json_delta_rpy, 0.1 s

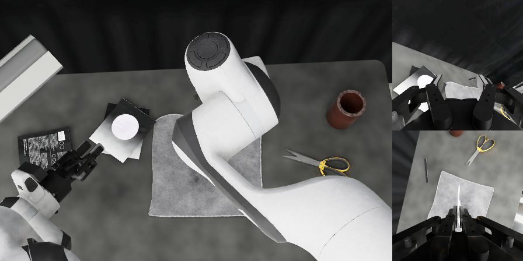R 497 -43 342, 5 -19 -98, -97 -26 0, 5. L 483 299 180, 76 -61 -21, -34 -66 67, 58. Camera 152 49 1268, 32 -1 -95, -4 -100 0

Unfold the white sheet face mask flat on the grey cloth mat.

{"right": {"grip": 0.00}, "left": {"position": {"x": -1.8, "y": -23.4, "z": 1.2}, "rotation": {"roll": 2.1, "pitch": -5.3, "yaw": -5.2}}}
